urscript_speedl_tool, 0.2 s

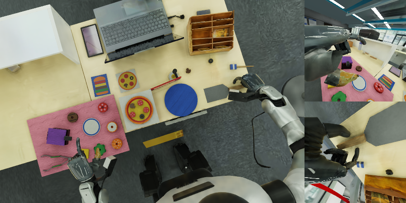R 420 1246 143, -32 94 -11, -33 0 95, 40, tips 26 105 128, 18 150 137, 2 107 74, -20 110 78, -39 109 74. L -269 1073 -121, 2 67 74, 68 53 -50, 96, tips 56 -84 126, 70 -188 119, 28 -105 68, 7 -114 72, -12 -119 68. Camera 1263, 0 100 6, 100 0 0

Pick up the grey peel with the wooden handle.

speedl(in_tool([-0.007, 0.001, 0.017, -0.01, 0.00, 0.00]), a=5) # right
rq_move(149) # right
set_thumb([0.000, 0.000, 0.000]) # right
set_index([0.000, 0.000, 0.000]) # right
set_middle([0.000, 0.000, 0.000]) # right
set_ring([0.000, 0.000, 0.000]) # right
set_little([0.000, 0.000, 0.000]) # right
speedl(in_tool([0.000, 0.000, 0.000, 0.00, 0.00, 0.00]), a=5) # left
rq_move(0) # left
set_thumb([0.000, 0.000, 0.000]) # left
set_index([0.000, 0.000, 0.000]) # left
set_middle([0.000, 0.000, 0.000]) # left
set_ring([0.000, 0.000, 0.000]) # left
set_little([0.000, 0.000, 0.000]) # left
